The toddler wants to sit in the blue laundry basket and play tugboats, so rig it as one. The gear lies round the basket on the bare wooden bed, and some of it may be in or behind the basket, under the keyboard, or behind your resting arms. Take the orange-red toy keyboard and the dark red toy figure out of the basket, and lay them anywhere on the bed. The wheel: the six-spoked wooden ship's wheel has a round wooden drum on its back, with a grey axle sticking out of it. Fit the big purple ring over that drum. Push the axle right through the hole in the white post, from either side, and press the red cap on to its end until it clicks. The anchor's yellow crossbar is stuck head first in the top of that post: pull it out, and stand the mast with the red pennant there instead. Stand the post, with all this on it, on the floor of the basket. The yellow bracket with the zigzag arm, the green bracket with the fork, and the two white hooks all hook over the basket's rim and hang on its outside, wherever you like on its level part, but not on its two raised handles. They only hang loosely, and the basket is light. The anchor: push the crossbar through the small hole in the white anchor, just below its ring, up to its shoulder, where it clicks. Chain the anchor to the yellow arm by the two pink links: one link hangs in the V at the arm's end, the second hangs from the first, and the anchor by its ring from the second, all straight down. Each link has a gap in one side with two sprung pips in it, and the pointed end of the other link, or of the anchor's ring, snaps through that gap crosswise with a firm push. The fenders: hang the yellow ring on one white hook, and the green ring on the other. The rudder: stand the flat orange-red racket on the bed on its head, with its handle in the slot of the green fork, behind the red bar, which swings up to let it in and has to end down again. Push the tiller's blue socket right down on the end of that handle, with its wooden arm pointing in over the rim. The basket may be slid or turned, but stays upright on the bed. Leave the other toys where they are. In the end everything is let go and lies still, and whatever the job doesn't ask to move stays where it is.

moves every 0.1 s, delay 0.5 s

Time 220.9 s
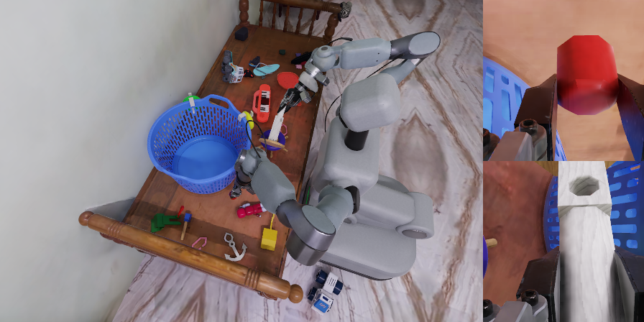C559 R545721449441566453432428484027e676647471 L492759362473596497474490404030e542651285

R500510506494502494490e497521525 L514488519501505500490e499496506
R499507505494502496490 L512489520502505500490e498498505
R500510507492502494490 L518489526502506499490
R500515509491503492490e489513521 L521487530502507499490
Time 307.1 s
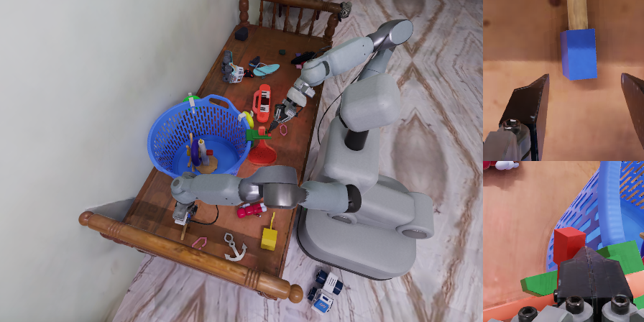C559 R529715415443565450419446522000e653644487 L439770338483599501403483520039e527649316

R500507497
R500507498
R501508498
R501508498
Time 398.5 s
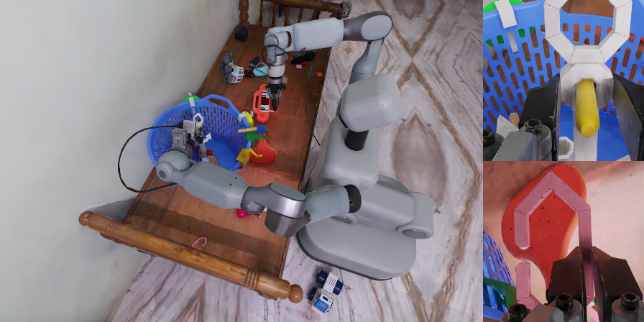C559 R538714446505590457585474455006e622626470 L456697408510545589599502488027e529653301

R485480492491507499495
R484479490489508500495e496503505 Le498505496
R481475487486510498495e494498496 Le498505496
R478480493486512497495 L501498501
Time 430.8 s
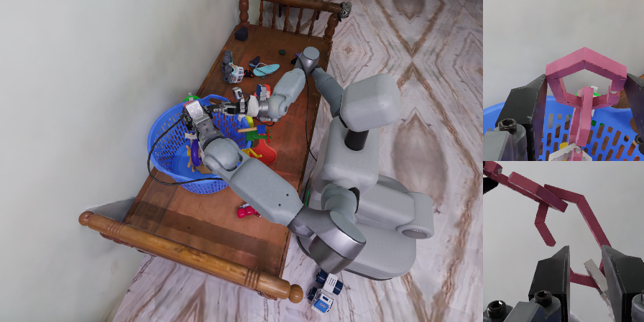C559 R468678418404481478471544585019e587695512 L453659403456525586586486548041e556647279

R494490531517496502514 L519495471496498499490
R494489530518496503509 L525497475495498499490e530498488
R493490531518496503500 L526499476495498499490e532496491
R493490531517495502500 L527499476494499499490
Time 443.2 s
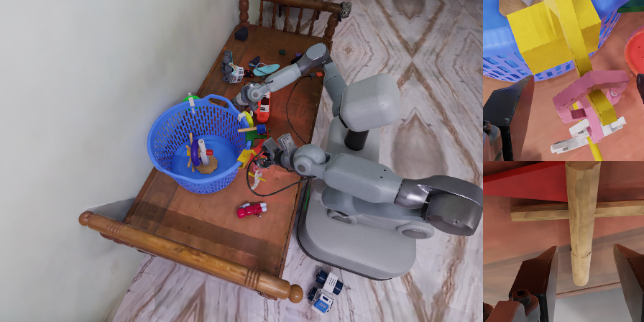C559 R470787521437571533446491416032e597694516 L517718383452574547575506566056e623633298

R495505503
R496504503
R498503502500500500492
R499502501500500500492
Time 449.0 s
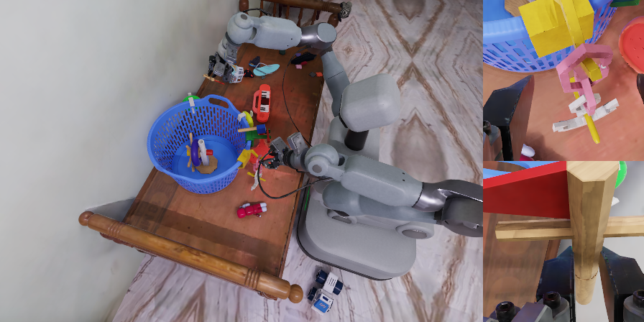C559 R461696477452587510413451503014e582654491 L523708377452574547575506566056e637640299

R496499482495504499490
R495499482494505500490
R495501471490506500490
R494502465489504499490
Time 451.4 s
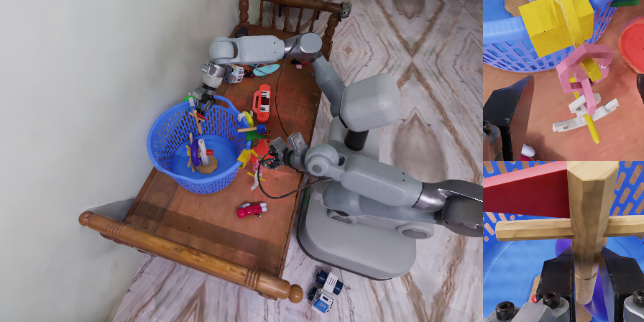C559 R452705421462575446415494552014e568657481 L523708377452574547575506566056e637640299

R499501498e500497497
Re501494496
hold
hold
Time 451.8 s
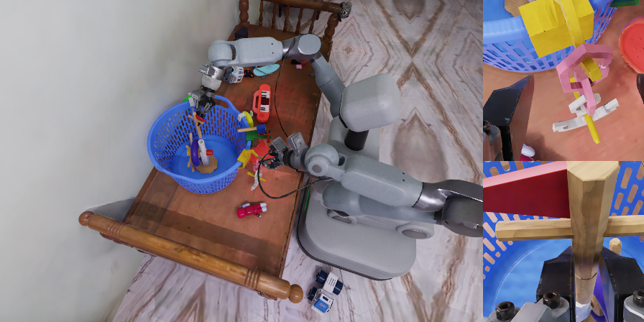C559 R452707419464572441414499551014e568657480 L523708377452574547575506566056e637640299

hold
hold
hold
hold
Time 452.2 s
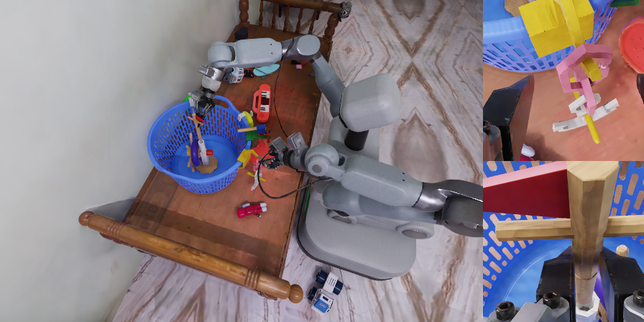C559 R451707418464570439414501552014e567657480 L523708377452574547575506566056e637640299

R500503501
R500506501
R500508502
R500509502
R500507502e502495497
R500504502e502493496
R500502503
R500503501
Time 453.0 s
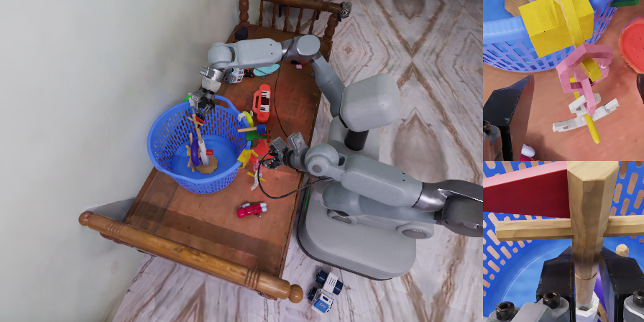C559 R451709418464570439414500551014e567657480 L523708377452574547575506566056e637640299

R500505500
R501508500
R501509501
R500506502
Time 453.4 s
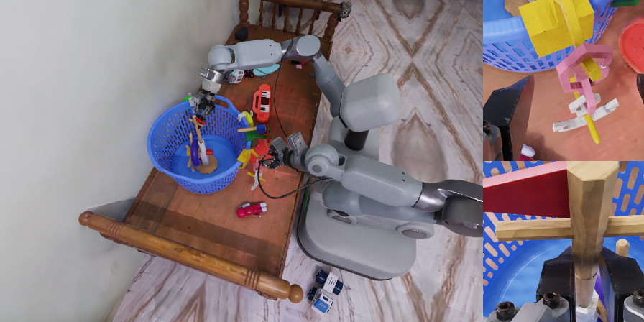C559 R451711419464570439414501552014e567657480 L523708377452574547575506566056e637640299

R500506501e501496497
R500507501e501495497
R501509501
R501508501
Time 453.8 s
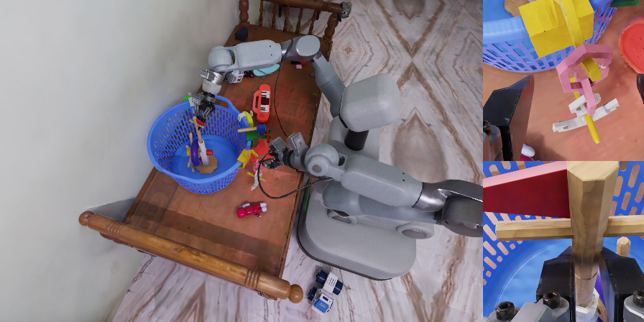C559 R451713418464570439414500551014e567657480 L523708377452574547575506566056e637640299

R500508501
R500508502
R500508501
R500508501
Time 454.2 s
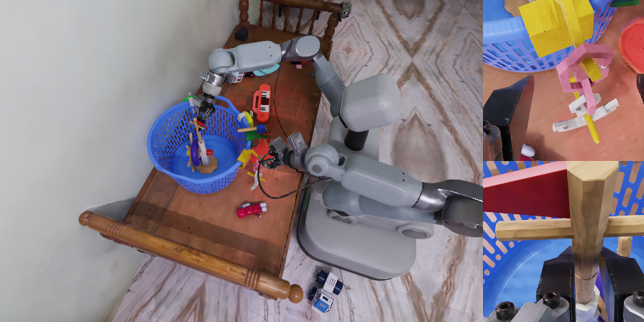C559 R451715418464570439414500552014e567656479 L523708377452574547575506566056e637640299

R501509501
R501509502
R501508501e500499499
R500508501e500498498
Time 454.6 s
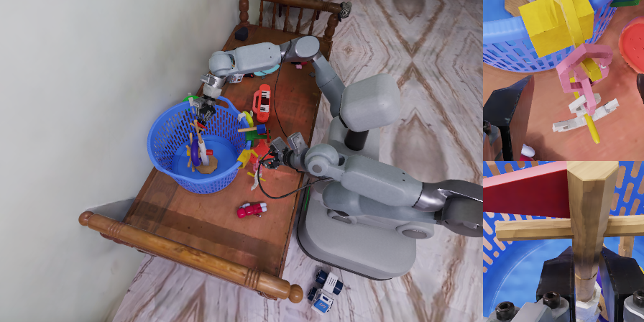C559 R451718418464570439414500551014e567657480 L523708377452574547575506566056e638640299

R500508501
R500508500
R500508500
R501509501
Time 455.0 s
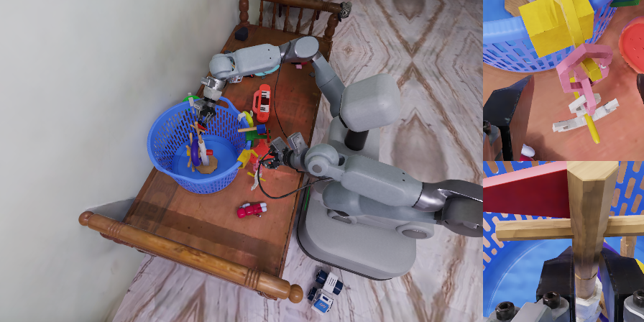C559 R451721418464570439414501552014e567658480 L523708377452574547575506566056e638640299

R501509501
R501508501
R500508501
R500508501
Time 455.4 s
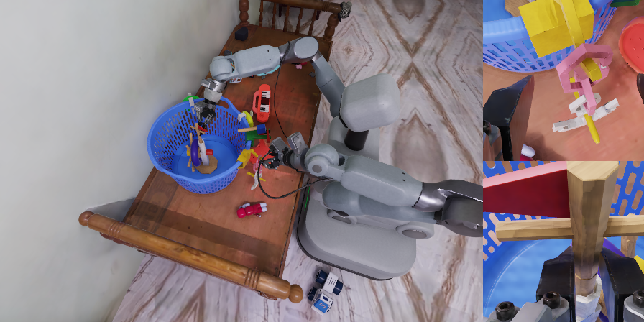C559 R451724418464570439414500551014e567658480 L523708377452574547575506566056e638640299

R501509501
R501509501
R501509501
R501509501
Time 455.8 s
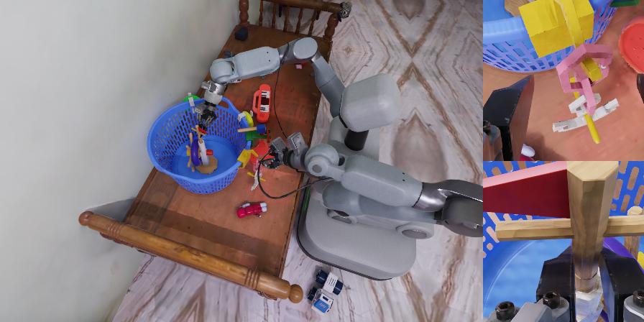C559 R451727418464570439414500552014e566659480 L523708377452574547575506566056e638640299

R501506501500500500514
R500503501500500500514
R500501501500500500512
hold
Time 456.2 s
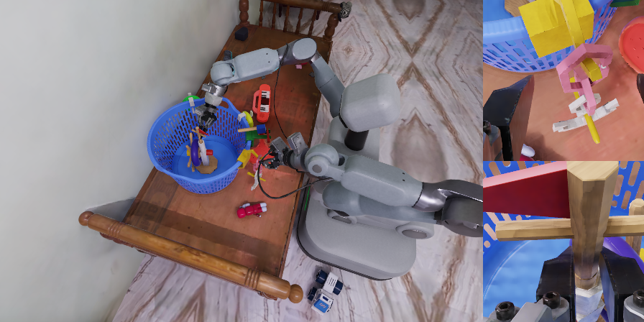C559 R451730418464570439414500552014e566659481 L523708377452574547575506566056e638640299

hold
hold
hold
hold
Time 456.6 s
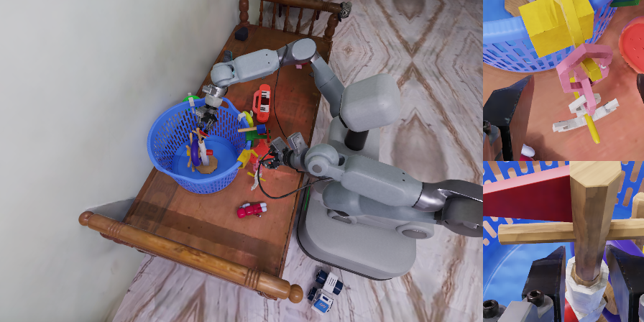C559 R451731418464570439414500551026e566660481 L523708377452574547575506566056e638641298

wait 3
R505491508 L502494487
R509482515 L505488473
R508480517 L504484475
R509481515 L504484475e522517502
R511479517 L505484470e529514517
R510475519 L504482466
R506484512 L501487480
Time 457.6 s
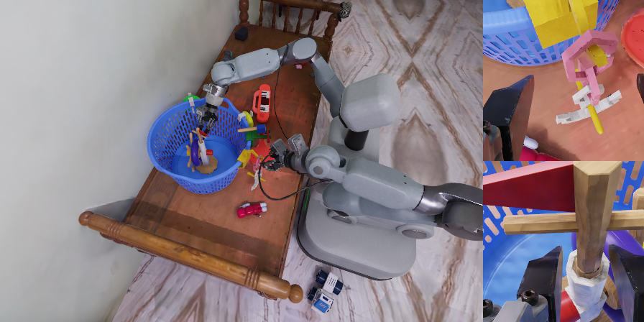C559 R453728421464570439414500551027e568659482 L524707371453575546575507566056e640644296

R503482510500501500534 L502487481e513507509
R505477512500500499534 L505486473e514509510
R504469516500501501523 L504481467
R501481511500501501506 L502487480
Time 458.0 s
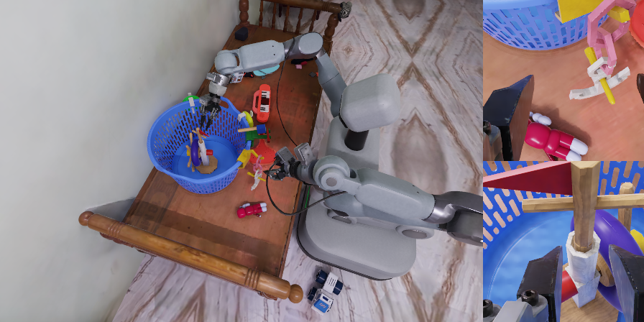C559 R457719428464570439414501551027e573656485 L527702359453575547575507565056e647650295

R502481509 L502487481e509502512
R504477511 L505487472e510501516
R503469514 L504483465
R501480509e503490492 L502488480
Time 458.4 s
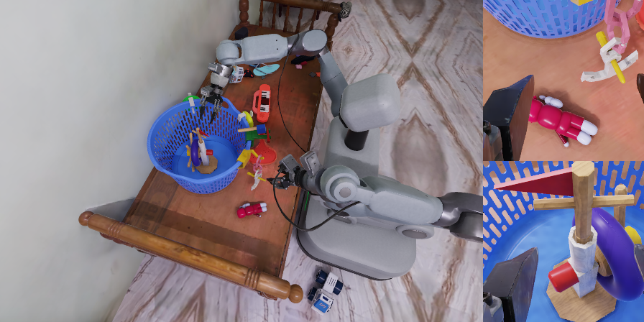C559 R459710433464570439414501552059e576653485 L529697349453575547575507566056e652654298

R501479509e502490491 L499493494
R503475511 Le502495511
R502470514 Le502495512
R500482508
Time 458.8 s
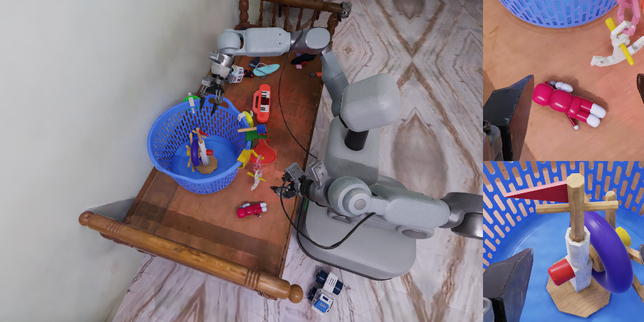C559 R461702437464570438414501551059e578651484 L532693339453575547575506565056e654656299

R500486506
R502487506
R501485507
R500488505
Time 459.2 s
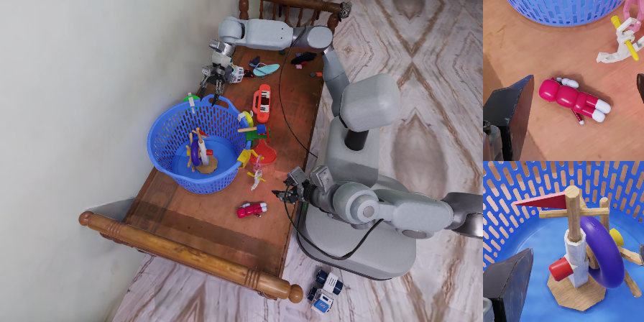C559 R462692441464570438414501551059e579648482 L532691338452574547575507566056e655656300

R500490503
R501492503
R501492503
R501493503e499495493
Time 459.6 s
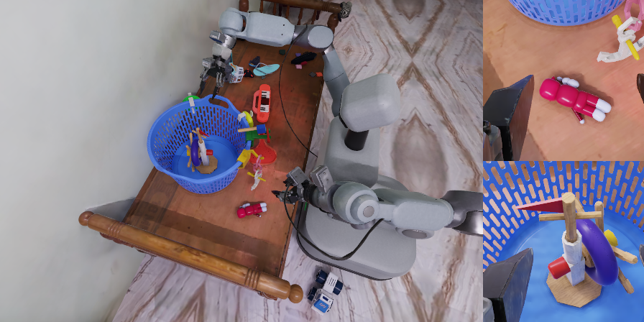C559 R463687444464570438414501551059e579647481 L531691338452574547575506566056e655655301

R500493502e499495493
R500495502
R500497501
hold
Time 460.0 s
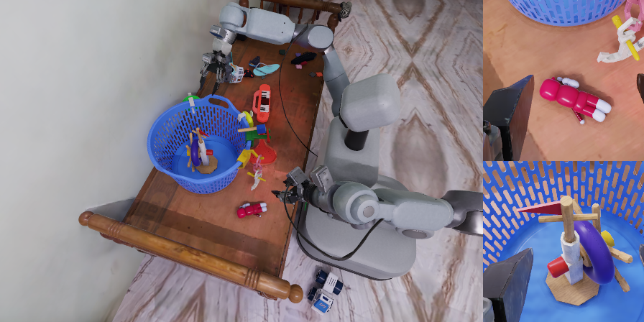C559 R463683445464570438414501551059e578647480 L531691338452574547575506566056e655655301

hold
hold
hold
hold
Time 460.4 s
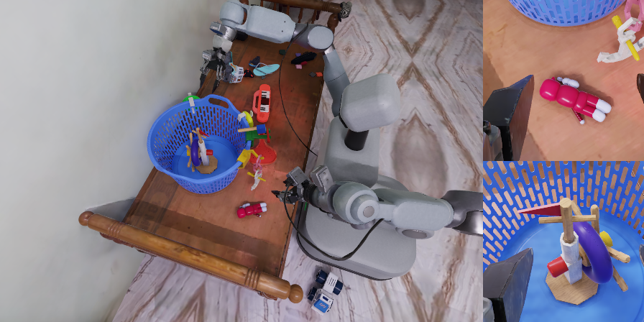C559 R463682446464570438414501552059e578646479 L531691338452574547575506566056e655655301

hold
hold
hold
hold
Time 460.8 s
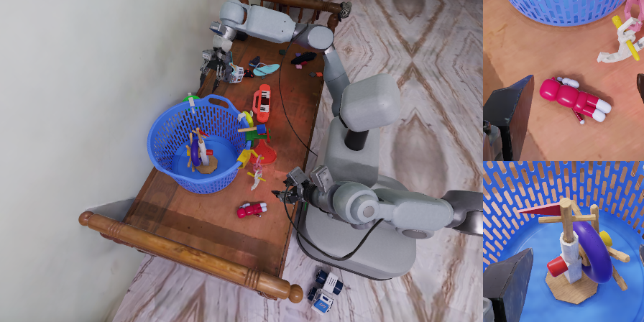C559 R463682446464570439414501552059e578646479 L531691338452574547575506566056e655655301

hold
hold
hold
hold
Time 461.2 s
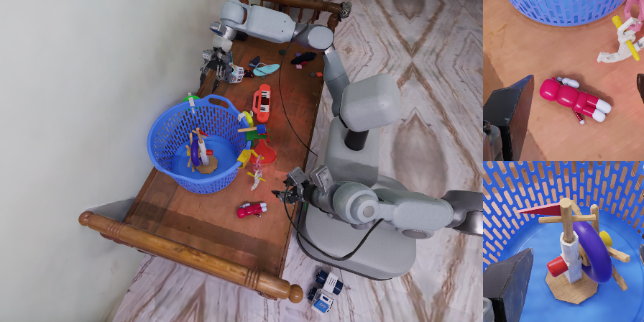C559 R463682446464570439414501552059e578646479 L531691338452574547575506566056e655655301

done
